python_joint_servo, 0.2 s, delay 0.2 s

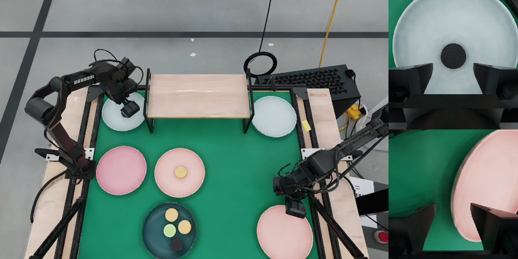R joints 31 55 17 -30 -22 52, -151 -336 30, -50 13 -86, -82 25 51, 48. L joints 59 99 65 -57 1 15, 249 312 60, -2 0 -100, 72 70 -2, 58. Camera -281 8 1018, 41 0 -91, 0 -100 0
right.servo_j([0.536, 0.953, 0.304, -0.520, -0.379, 0.900])
right.gripper.move(0.048)
left.servo_j([1.038, 1.729, 1.130, -0.989, 0.009, 0.260])
left.gripper.move(0.058)

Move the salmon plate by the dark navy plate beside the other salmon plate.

right.servo_j([0.548, 0.991, 0.282, -0.458, -0.377, 0.910])
right.gripper.move(0.046)
left.gripper.move(0.059)
